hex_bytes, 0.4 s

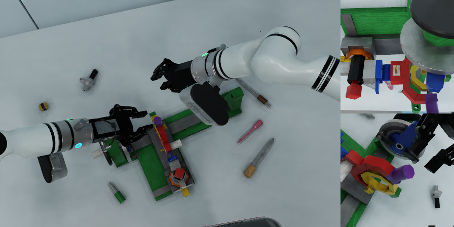R -20 888 327, -59 80 13, -66 -57 49, 25. L -58 889 234, 76 57 31, -38 1 92, 26. Camera 1063, 0 96 27, 100 0 0

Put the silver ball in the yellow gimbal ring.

8008008008008008009B28CFA4F6A856C96766C92A
